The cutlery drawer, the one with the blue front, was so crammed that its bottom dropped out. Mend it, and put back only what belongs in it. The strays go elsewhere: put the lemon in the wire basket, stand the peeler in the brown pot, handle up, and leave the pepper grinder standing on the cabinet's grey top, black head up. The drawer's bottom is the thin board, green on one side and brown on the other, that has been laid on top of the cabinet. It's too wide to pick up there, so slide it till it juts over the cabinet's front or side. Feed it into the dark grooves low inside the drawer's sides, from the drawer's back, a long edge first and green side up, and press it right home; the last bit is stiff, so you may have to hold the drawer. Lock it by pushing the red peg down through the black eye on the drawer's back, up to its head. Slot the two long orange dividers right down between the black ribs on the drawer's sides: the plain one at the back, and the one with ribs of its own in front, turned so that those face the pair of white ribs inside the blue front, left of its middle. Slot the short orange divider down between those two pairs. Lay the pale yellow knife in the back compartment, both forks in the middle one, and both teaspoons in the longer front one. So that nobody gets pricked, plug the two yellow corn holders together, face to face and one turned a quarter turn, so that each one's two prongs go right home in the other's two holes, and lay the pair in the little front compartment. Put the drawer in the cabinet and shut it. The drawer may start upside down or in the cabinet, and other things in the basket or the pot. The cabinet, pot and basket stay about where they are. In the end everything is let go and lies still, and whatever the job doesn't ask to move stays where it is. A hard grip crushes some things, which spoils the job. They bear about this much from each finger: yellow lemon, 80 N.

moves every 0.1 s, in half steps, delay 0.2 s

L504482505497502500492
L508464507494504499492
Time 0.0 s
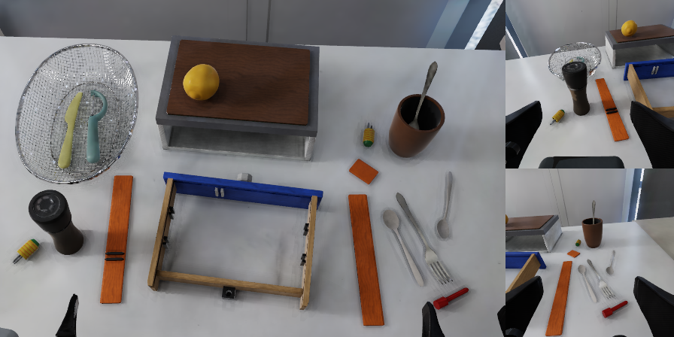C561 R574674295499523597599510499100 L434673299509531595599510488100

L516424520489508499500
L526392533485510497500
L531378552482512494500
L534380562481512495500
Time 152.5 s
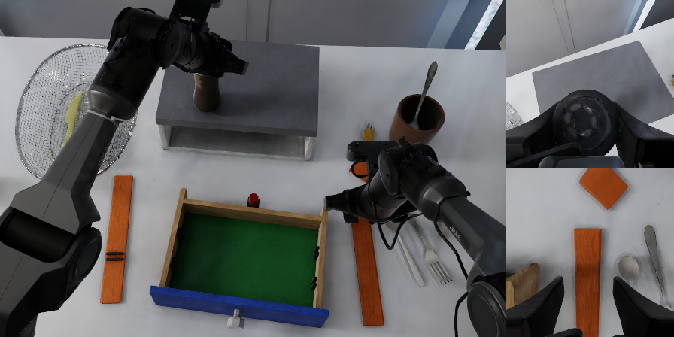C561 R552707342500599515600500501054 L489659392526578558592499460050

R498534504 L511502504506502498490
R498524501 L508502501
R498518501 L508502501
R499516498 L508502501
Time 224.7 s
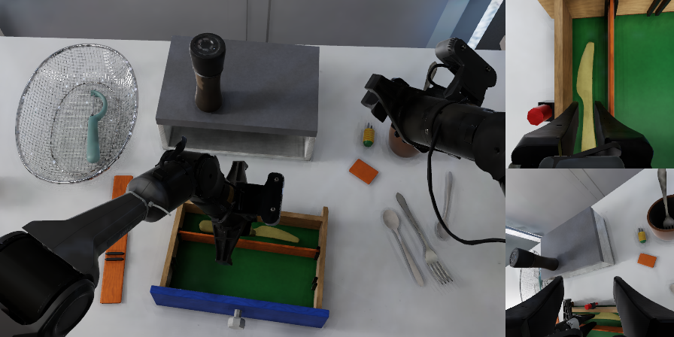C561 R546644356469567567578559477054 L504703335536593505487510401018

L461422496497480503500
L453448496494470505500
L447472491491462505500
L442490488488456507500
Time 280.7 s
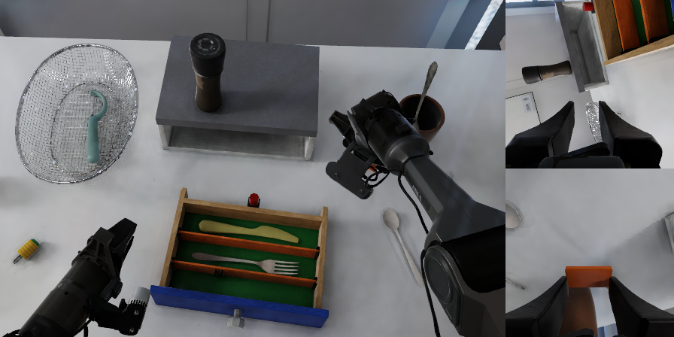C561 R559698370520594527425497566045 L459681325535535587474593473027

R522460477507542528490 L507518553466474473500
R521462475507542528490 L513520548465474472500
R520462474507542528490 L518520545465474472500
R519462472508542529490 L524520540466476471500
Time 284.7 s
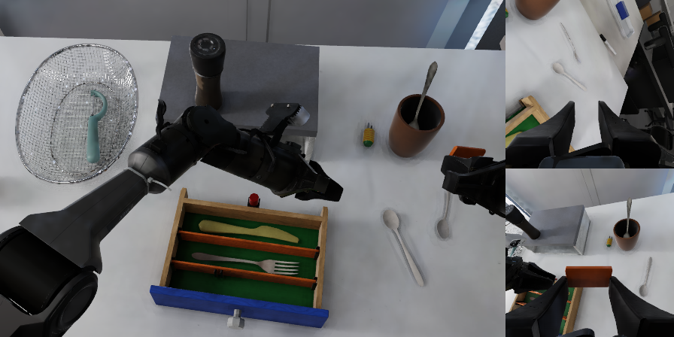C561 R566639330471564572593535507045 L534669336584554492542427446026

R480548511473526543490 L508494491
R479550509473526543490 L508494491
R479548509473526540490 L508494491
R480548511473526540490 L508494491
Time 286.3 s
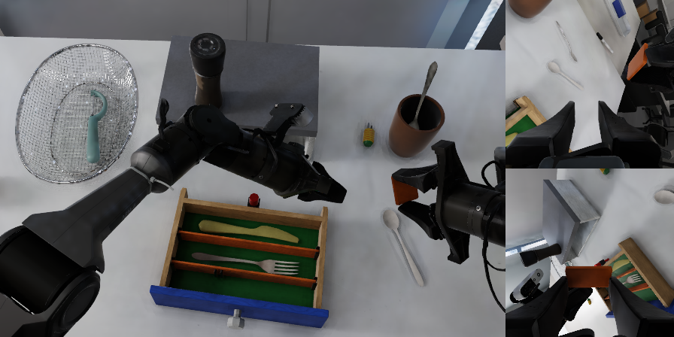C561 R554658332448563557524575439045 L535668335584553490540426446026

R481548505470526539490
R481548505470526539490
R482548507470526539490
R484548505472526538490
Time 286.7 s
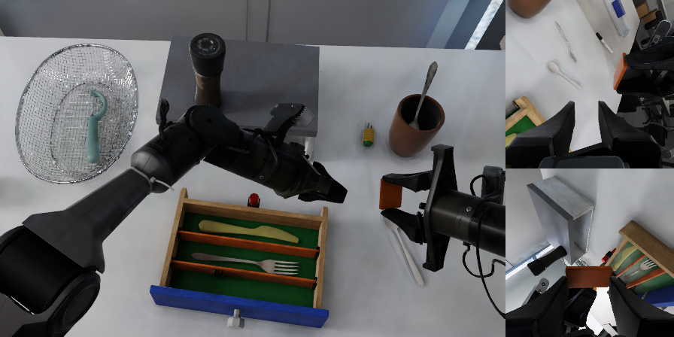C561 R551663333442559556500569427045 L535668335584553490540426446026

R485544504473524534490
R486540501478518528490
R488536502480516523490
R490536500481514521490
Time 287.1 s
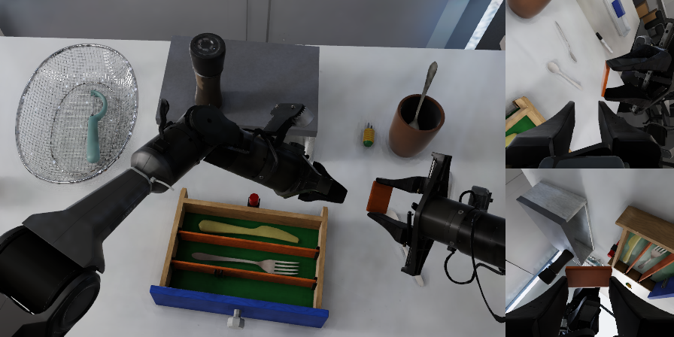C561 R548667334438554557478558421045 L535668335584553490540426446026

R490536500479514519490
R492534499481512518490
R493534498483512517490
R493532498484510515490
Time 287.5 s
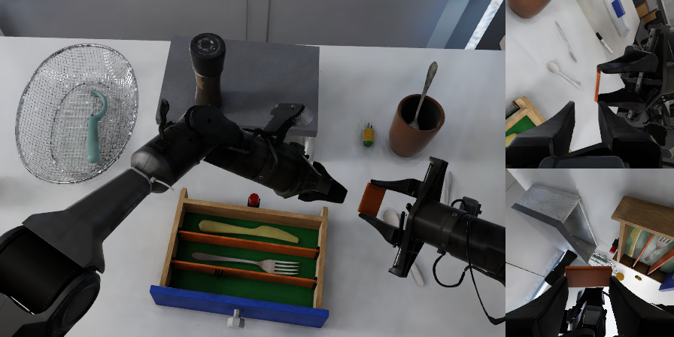C561 R547670335436551558467550420045 L535668335584553490540426446026

R495528497486506511490
R496526495489504506490
R495522494490502503490
R495522494491500502490
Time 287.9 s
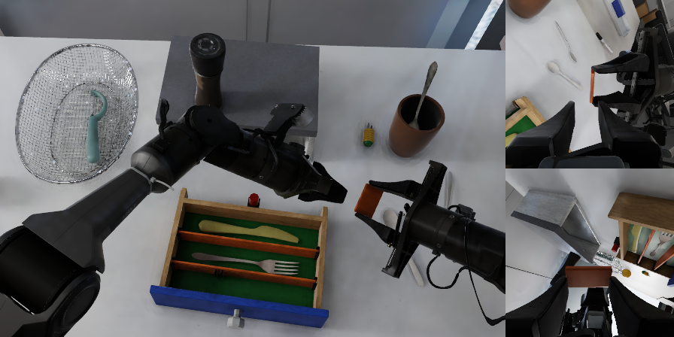C561 R546671335436549559460544420045 L535668335584553490540426446026

R496522495491500502490
R498522494491500502490
R498522494491500502490
R495520494491500502490
R495520494491500502490
R495520494491500502490
R498520494491500502490
R498522494493500501490
R498518494493500501490
R498518494
R499516496
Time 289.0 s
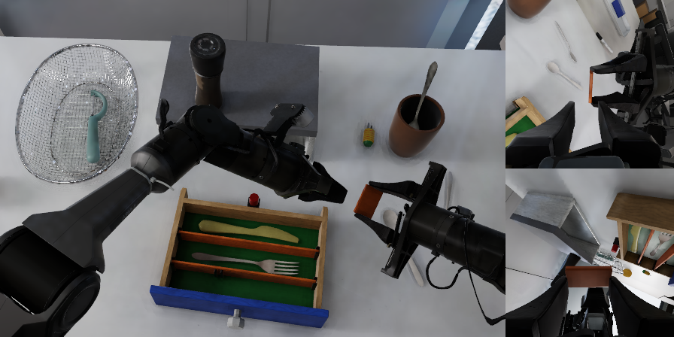C561 R546672335436549559459542419045 L535668335584553490540426446026

R498516494
R496516495
R498516494
R499516496
R499516496
R499516496
R499516496
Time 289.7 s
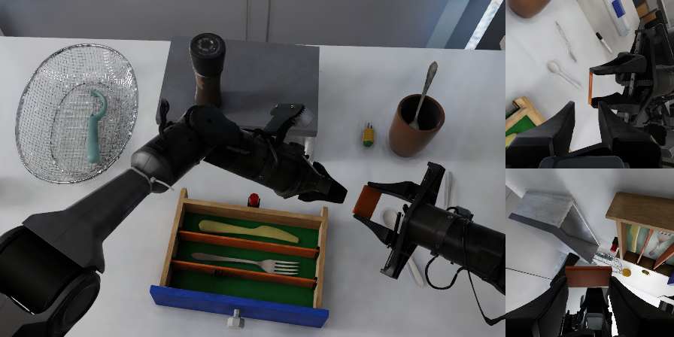C561 R546672335436549558459542419045 L535668335584553490540426446026

R499516496
R499514496
R499510496
R500506497
hold
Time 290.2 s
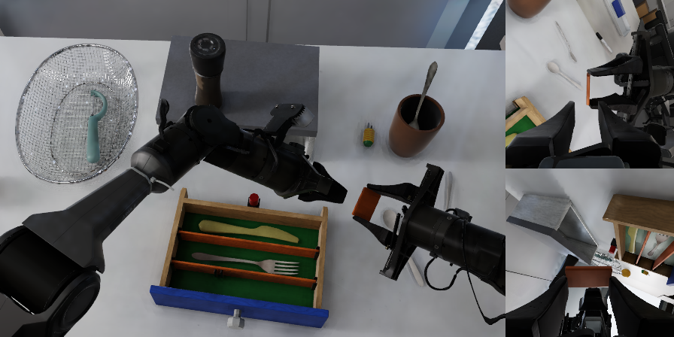C561 R546673335435550557459540418045 L535668335584553490540426446026

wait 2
L507502499
L514506499
L529514497
L541520500503498500500
L545518505
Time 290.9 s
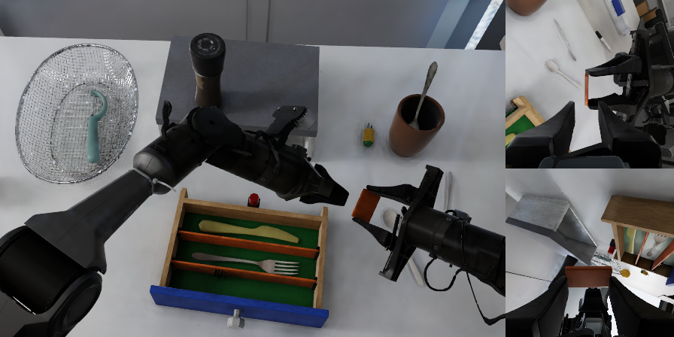C561 R546674335435551557459540418045 L536669334584553488539426446026

L543516509504496499500
L537512511503494497500
L534510511502494499500
L527506512502494499500
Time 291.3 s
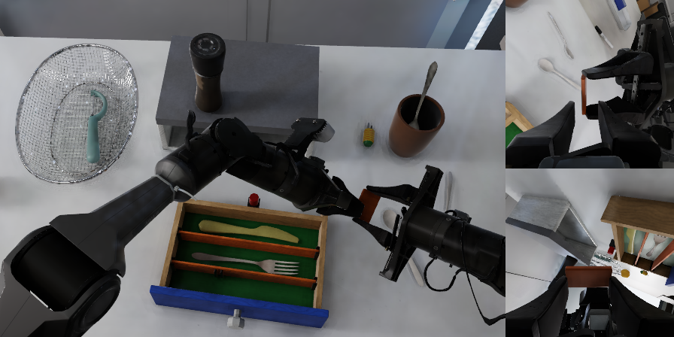C561 R546674334435551557459540418045 L543673332583554487539426445026

L520502512503494497500
L511498514503496497500
L507494515503496497500
L504492515504496499473
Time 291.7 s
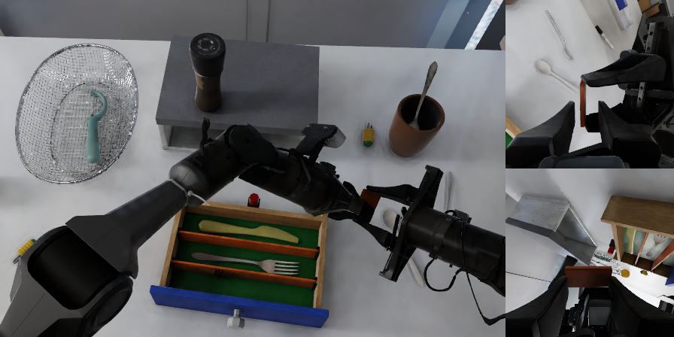C561 R546674334435551557459540418045 L547676331584553487539426446026

L503492513504496499473
L503492513504496499488
L506488511
L505488509
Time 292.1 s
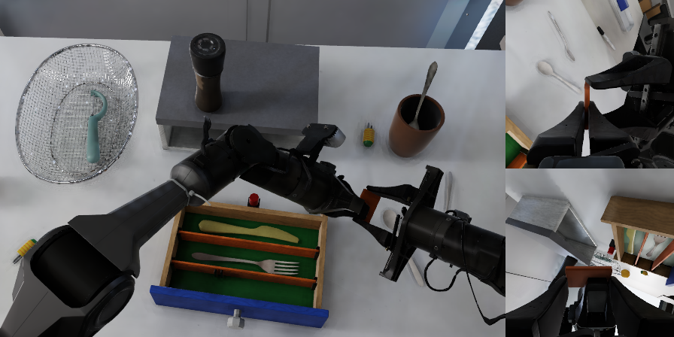C561 R546674334436551557459540418045 L547676332583554488540426446004

L505488509
R500500500500500500522 L505488509
R498500501500500500522 L505488509
R498500501500500500518 L505488509
L503488510
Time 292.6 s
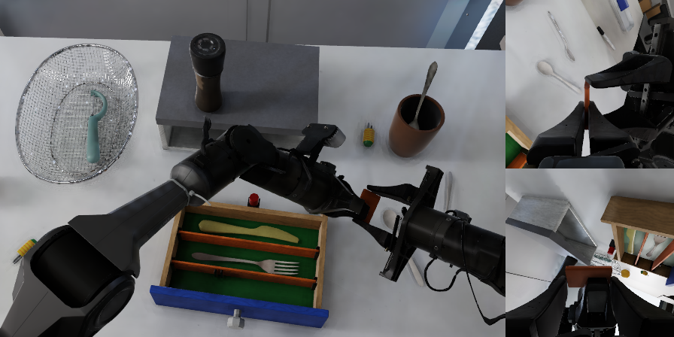C561 R546674334436551557459540418055 L547676332583554488540426446004

L503488510
L503488510
L503488510
R509492492 L503488510
R517488486 L502488512
R533478474 L503488510
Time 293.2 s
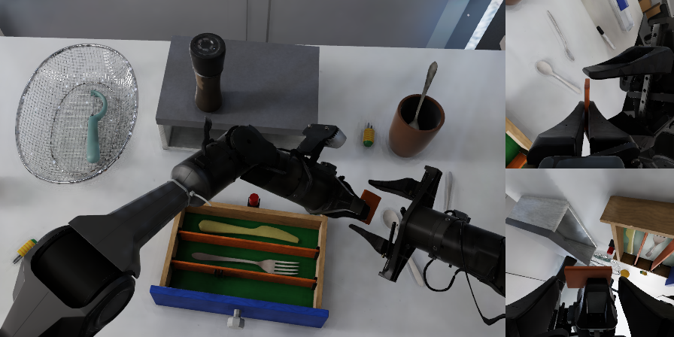C561 R546674334435551557459540418065 L547676332583554488540426446004

R543466461498502501500 L503488510
R544472462493508503500 L492492506503494503497
R541486467487512503500 L483496504502492509497
R536506481478522505460 L458502495499486521497
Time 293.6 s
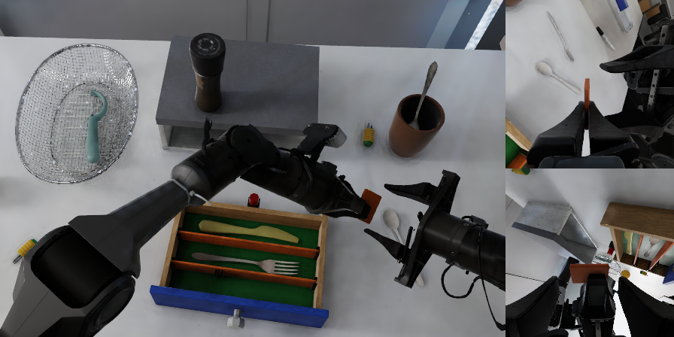C561 R552672331437552558457538418065 L547676332584554488540426446004

R534518491472528507460 L439510488498482532497
R533526499469532507473 L425516483497478538497
R535530502469536507492 L419518483498476540496
R537532504468536505500 L417520482498476542496
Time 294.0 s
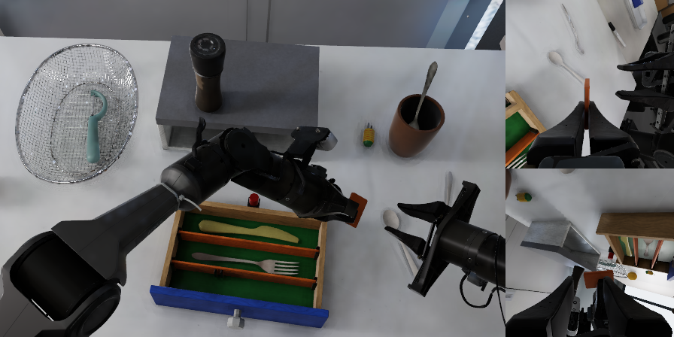C561 R557674329442558557447526420029 L541677330577563492551431450004

R535536505467536506500 L417520482498476542496
R533538507465536505500 L418518484498476542496
R533536507465536505500 L417518482498476542496
R534534511467536506500 L414518479498476542496
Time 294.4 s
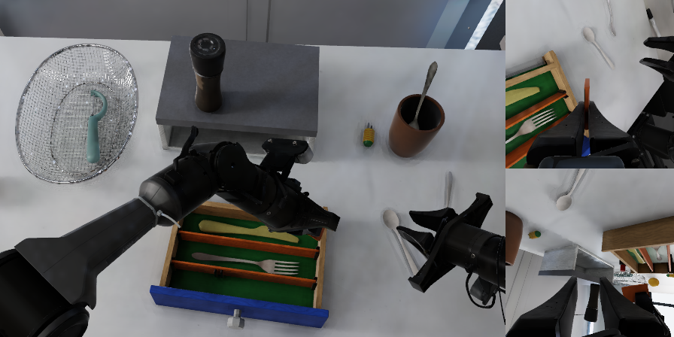C561 R563680329452567556430509429025 L528680326561579498571444458004

R536532512467536506500 L412520476497476544496
R536532512468536505500 L412520476497476544496
R536532512468536505500 L412520476497478544496
R534530511468536505500 L410518477497478544496
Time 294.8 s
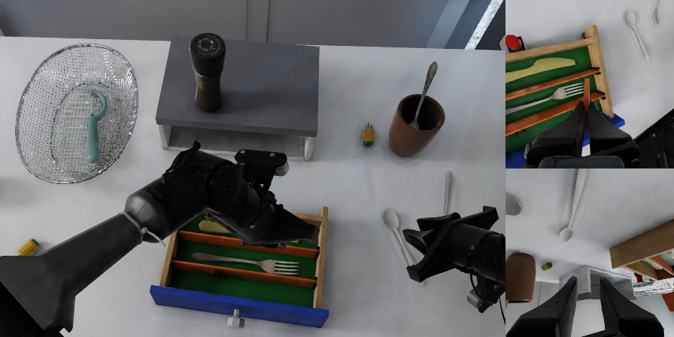C561 R568686330460576550417493444025 L515682322541591503587462469004

R532528511470534504500 L416516478497478541496
R525516508481524502500 L438510486498484530496
R518510509488516502500 L447510489500486526496
R512504508493510501500 L453512489500488523496
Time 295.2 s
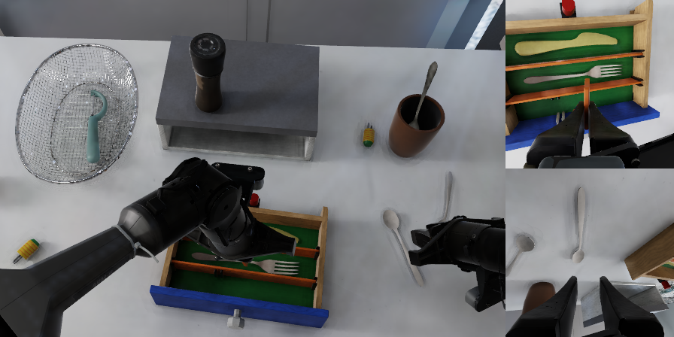C561 R573692330466584542409482463025 L503685318519598504596482480004

R510502510494508499500 L454512488499488521496
R508498507 L461512490501490517496
R505496506 L470512491501494514496
R505496506 L477512493502496512496
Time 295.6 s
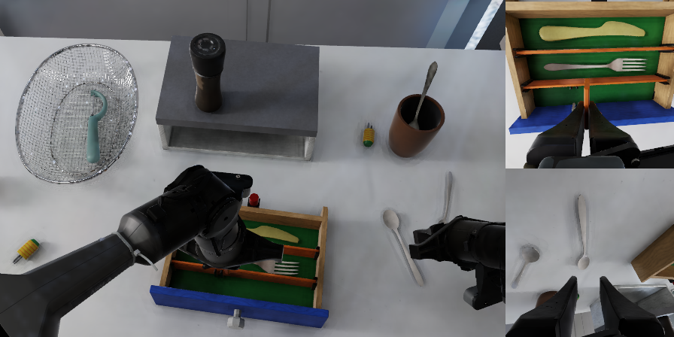C561 R575694330468586539407479470025 L497687316508600503599492486004

R503494507 L483508495502496509496
R503494507 L488508497502498506496
R503494507 L490510498
R503494507 L492512496
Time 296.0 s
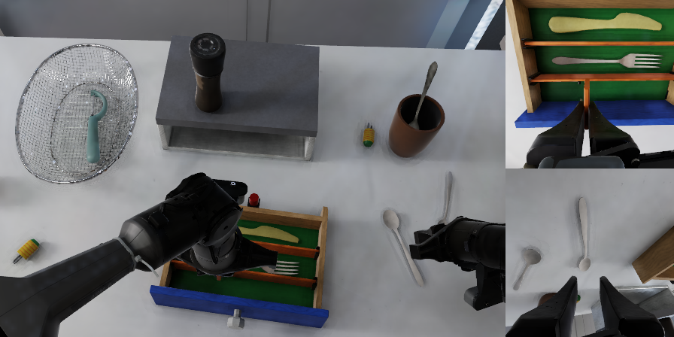C561 R575694330468586539407479471025 L494689314504600503599497488004

R503494507 L493510498
R503494507 L497508503
R502496506 L498504507
R501498504 L499500508
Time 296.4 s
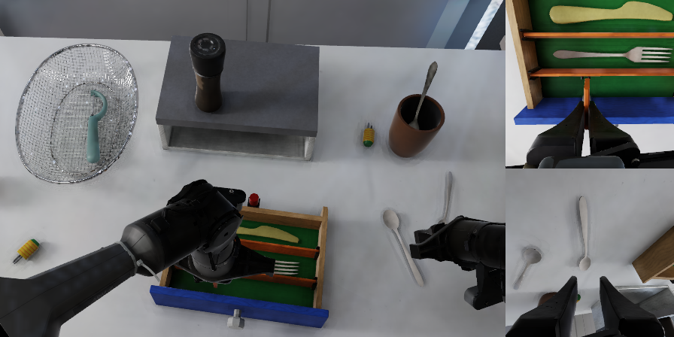C561 R575694331468586539407479471025 L493691312502600501599499488004

L499500508
L498500510
L498498510
L496498508
L496500508
L498500510
L498498510
L498498510
L498498510
L498498510
L498498510
L498498510
L498498507
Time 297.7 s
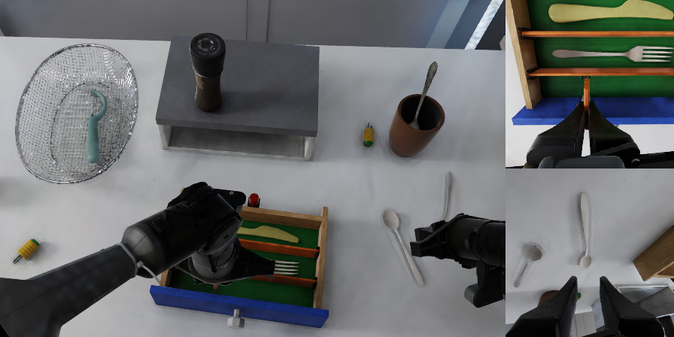C561 R575694331468586540407479471025 L493692312502600502599499488004

L498498504
hold
hold
hold
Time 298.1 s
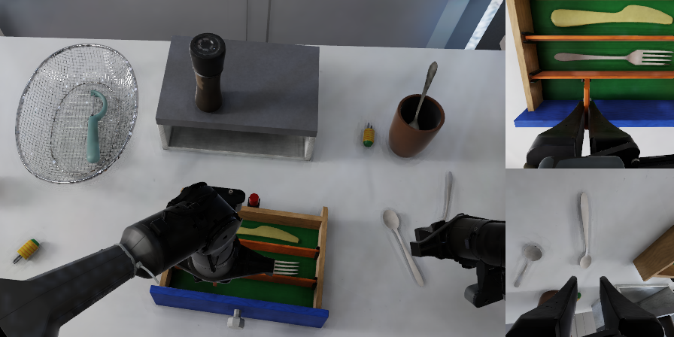C561 R575694331468586540407479471025 L493692313502600504599499488004

L500502500
L500504500
L500508497499498498496
L499510496
L498512494496498498496
L499512493
L501508494
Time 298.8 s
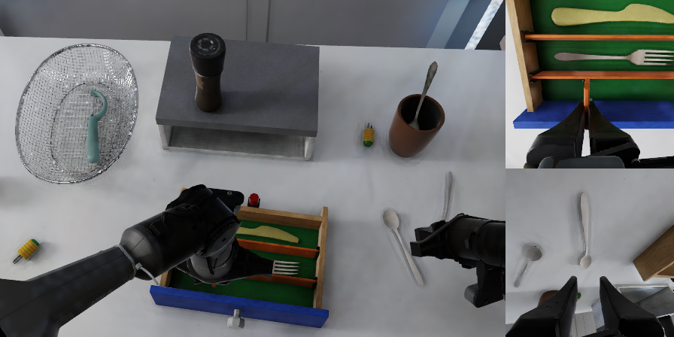C561 R575694331468586540407479471025 L493693312502600504599499488004

L502508496
L500504497
L500504497
L502502499
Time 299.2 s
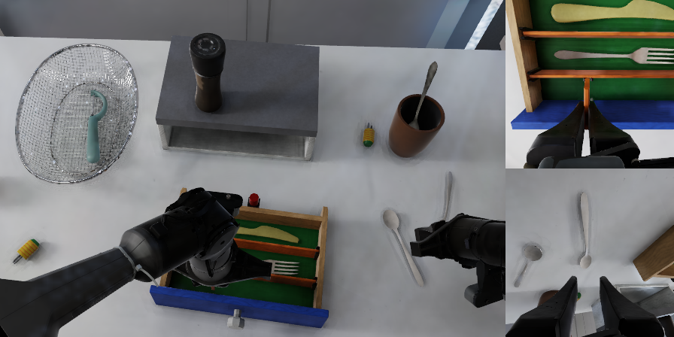C561 R575694331468586540407479471025 L492694312502600503599499488004

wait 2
L503502497
L502502496496500498496
L502504493
L501506489
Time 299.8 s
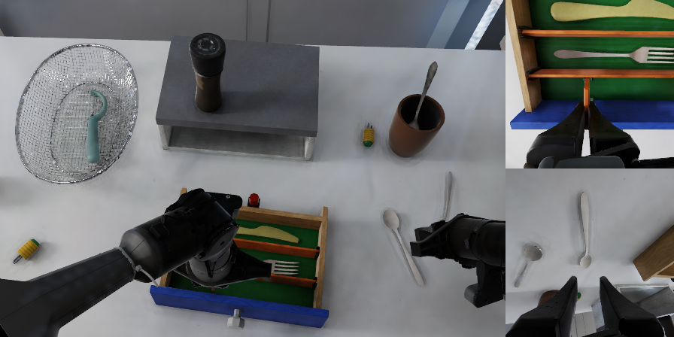C561 R575694331468586540407479471025 L492694312502600503599499489004

L501508489496500501496
L500508490
L502510490
L502512490
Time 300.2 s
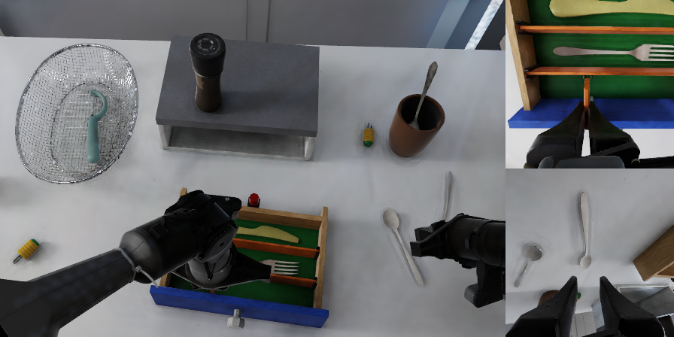C561 R575694331468586540407479471025 L492695311502600502599498489004

L504514492
L503516495
L505518496
L503520495
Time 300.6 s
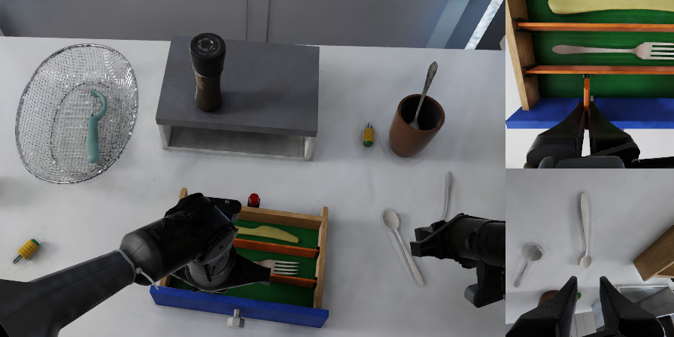C561 R575694331468586540407479471025 L492696310502600502599498489004

L503520495
L502520496
L502522496
L502524496
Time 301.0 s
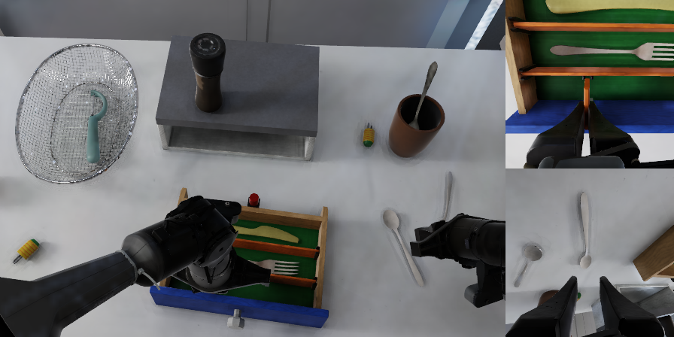C561 R575694331468586540407479471025 L492698310502600502599498489004

L502520496
L502522496
L502524496
L500522497
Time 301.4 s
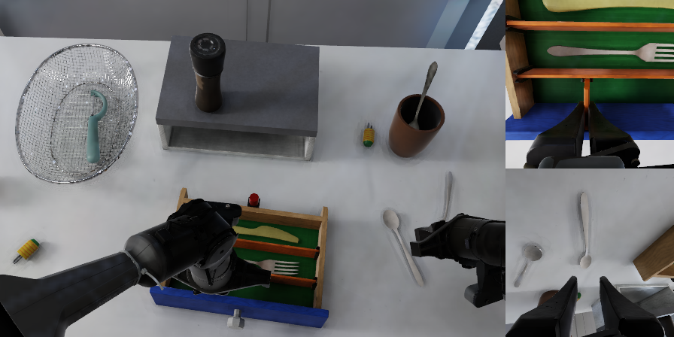C561 R575694331468586540407479471025 L492700310502600502599498489004

L500522497
L502524499
L502522499
L502524499
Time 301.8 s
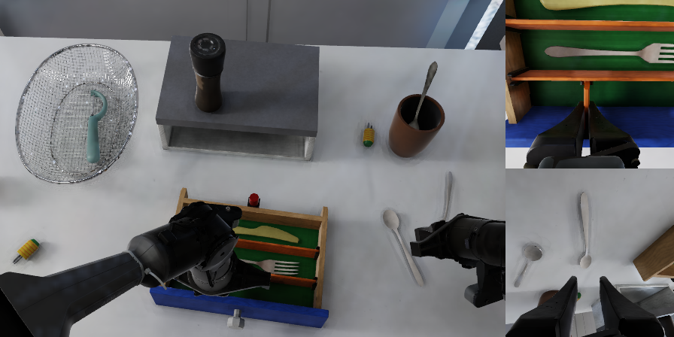C561 R575694331468586540407479471025 L492702311502600502599498489004

L500500500500500500496
hold
hold
hold
L500506500
L500508500
L500514500
L500518500
L500518500
L500524500
L500500500
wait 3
L500502500500500500514
L500502500500500500507
hold
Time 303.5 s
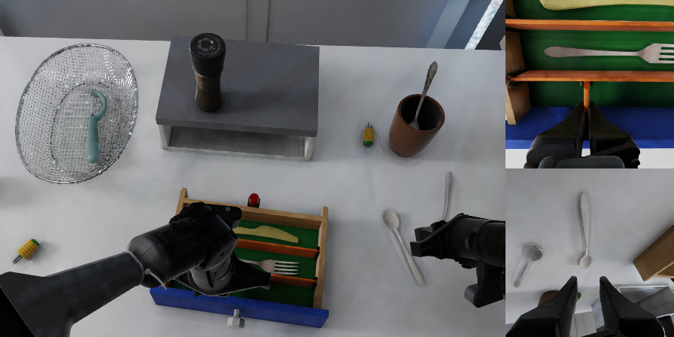C561 R575694331468586540407479471025 L492702311502600502599498489005

hold
hold
hold
hold
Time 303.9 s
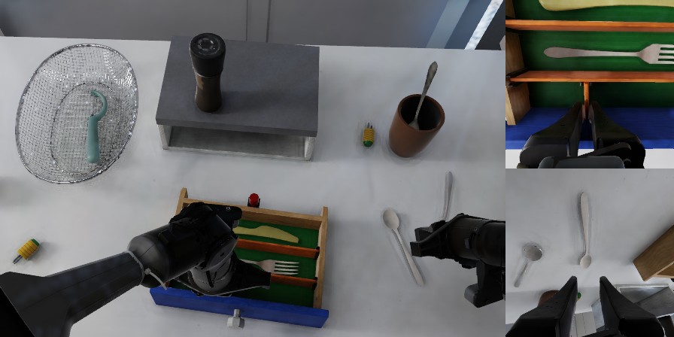C561 R575694331468586540407479471025 L492702311502600502599498489010

hold
L500502503
L499500506
L502500509
L502500509
L502498509
L502496509
L503494507
L502494506
L502494506
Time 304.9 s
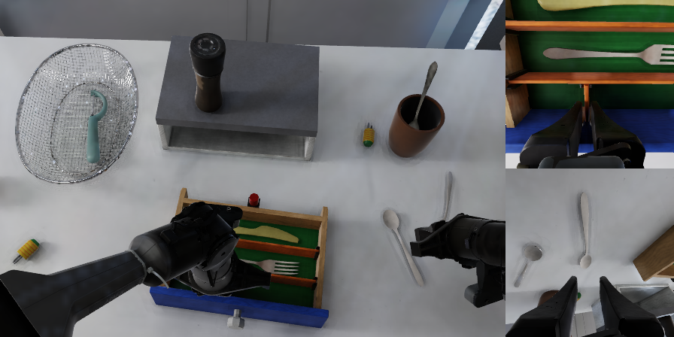C561 R575694331468586540407479471025 L493703311502600502599498489010

L501494504
L501494504
L501496504
L502494506
L502494506
L502494506
L501496504
L501494504
L501496504
L501496504
L501496504
L500496503
L500496503
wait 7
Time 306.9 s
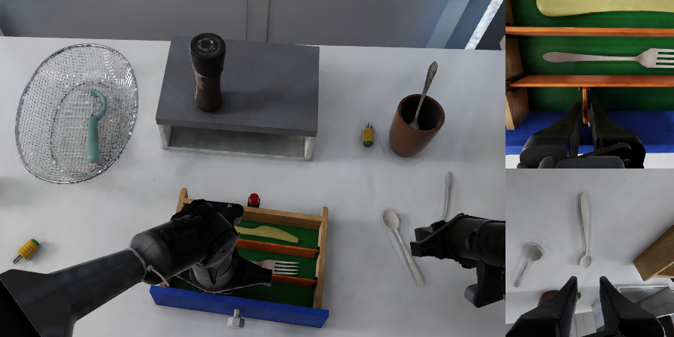C561 R575694331468586540407479471025 L493702312503600503599497489010

hold
R497510503
R495520507
R487544513
R481562518501498502500
R477574519
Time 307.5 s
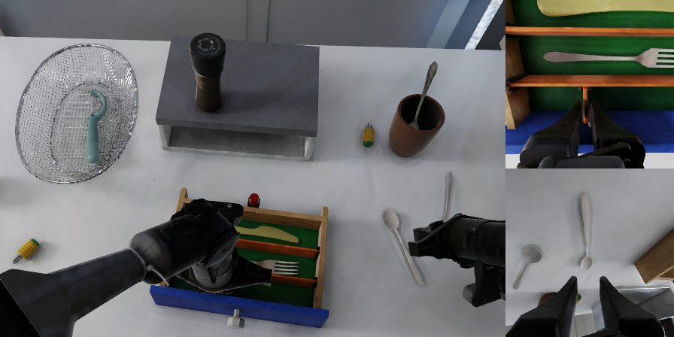C561 R575696332469587539407480470025 L493702312503600502599498489010

R478574518
R483562514 L500486500
R488550510 L500472500
R493532503 L497444500
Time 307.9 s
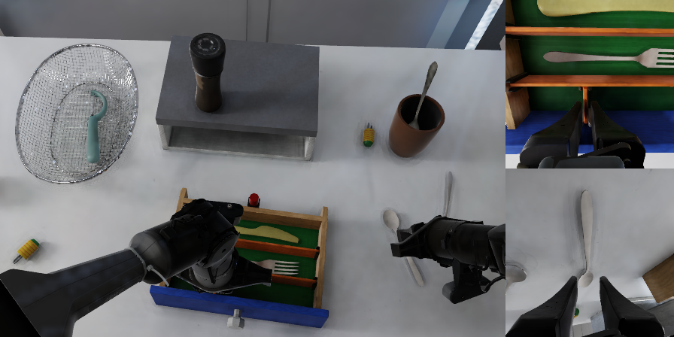C561 R571707336468586539407480469025 L493702312503600502599498489010

R496522498 L493420501502498499500
R496514495 L493428501
R498512494 L481428505507494497500
R500512490 L469428509511490494500
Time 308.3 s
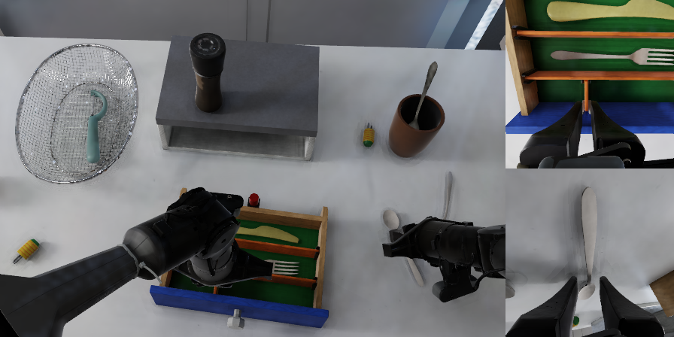C561 R570711338468586540407480469025 L493694312503600502599498489010

R500512490 L471442508509490495500
R500512490 L458446515513486494500
R500512490 L447448520518480493500
R501512489 L444454519518480493500
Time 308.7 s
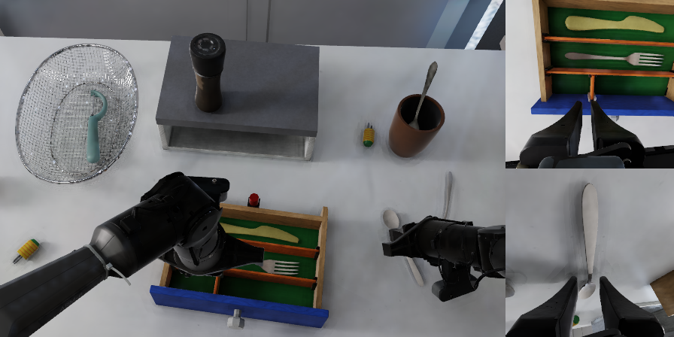C561 R570711338468585541407480469025 L489683313506600506600495493010

R501512489496500501476 L438458522519478492500
R500512490496500501476 L435460524522478490500
R497510490497500500489 L439464526522478490500
R497508490 L437460527524478488500
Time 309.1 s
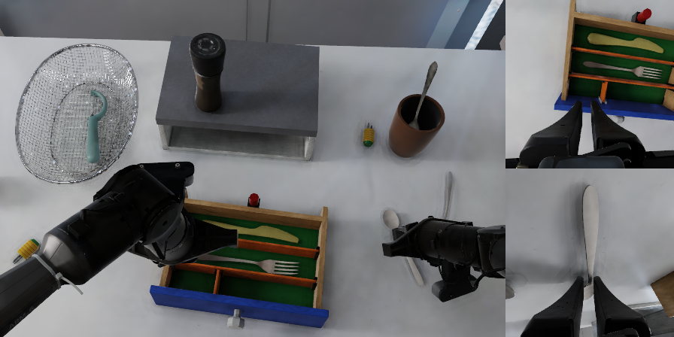C561 R570712338468586541407480469008 L480675316509598515600491503010

R500508490 L436458528524476488500
R500508490 L440460528522478490500
R500508490 L439458529525478490500
R500508490 L434458530527478489500
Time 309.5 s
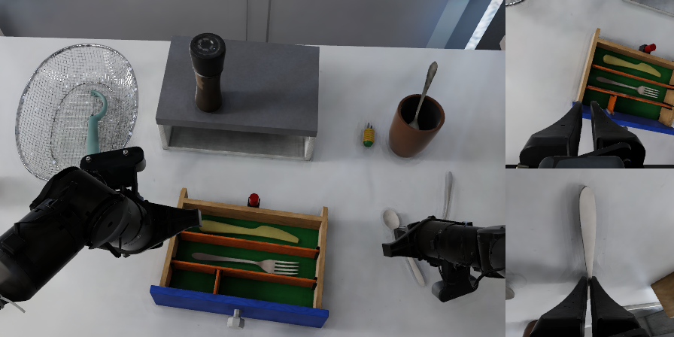C561 R570712338468586540407480469004 L470668320512595528598483514010

R500508490 L439460526525480490500
R500508490 L437458527524478488500
R500508490 L437456527524478488500
R500508490 L449464523521482491500
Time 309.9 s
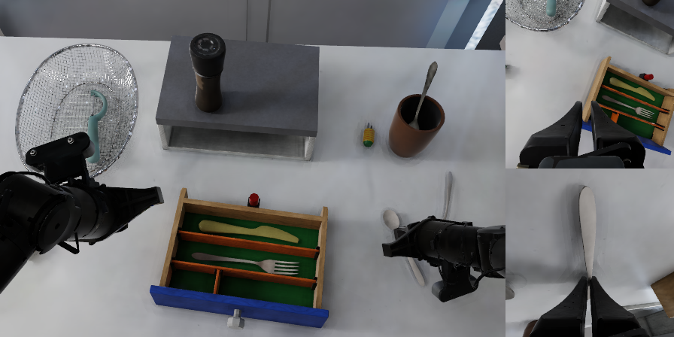C561 R570712338468586540407480469004 L459661325513590541594476525010

R500494490 L463472517517488492500
R500482490 L471478515515490493500
R497454490497498500497 L483486511511494494500
R491428492 L492492506507498497500
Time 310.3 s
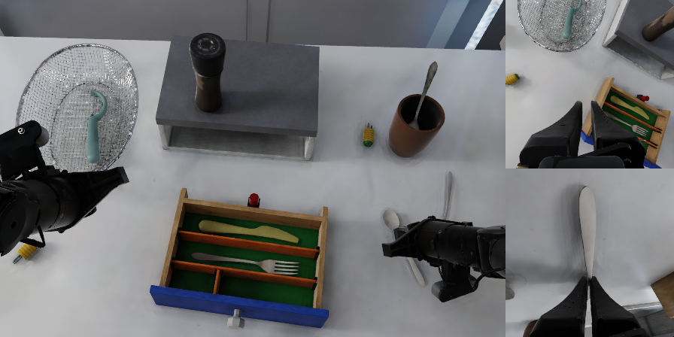C561 R570712338468586540407480469004 L450655328512586550590469531010

R470420488500486503497 L500498503
R453422486501478504498
R433442477499468506498
R421454471498462504498 L503498503
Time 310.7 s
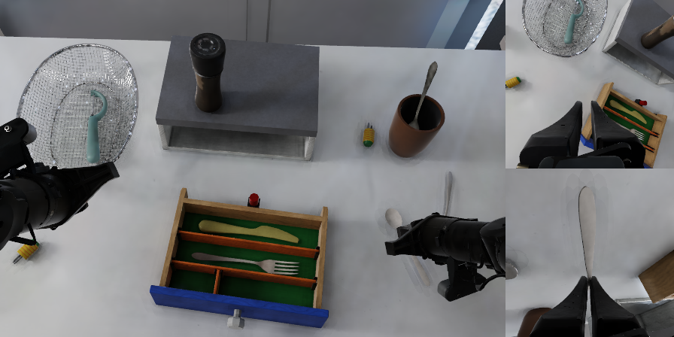C561 R568704335468587537408480467004 L449654329512584552589467532010

R436468477498468504498 L503498503
R436468477500468503497
R432468475500464503498
R441470481501470504497
